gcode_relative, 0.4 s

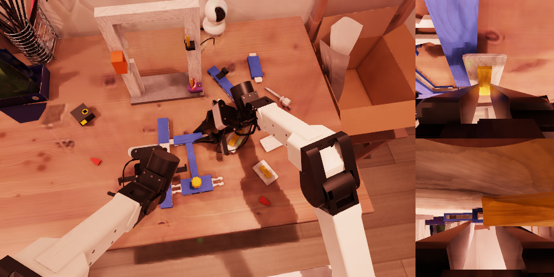R 482 -32 21, -1 87 -49, -100 0 2, 27. L 407 106 36, 63 8 -77, -4 100 7, 15. Camera 152 -4 752, 40 -7 -91, -16 -99 0

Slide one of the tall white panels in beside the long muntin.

T1 G91 G1 X0.3 Y-0.2 Z0.4 A-0.2 B-0.3 C0.0 S0.0
T2 G91 G1 X1.3 Y-1.2 Z-14.1 A-0.2 B-0.5 C-0.2 S0.0
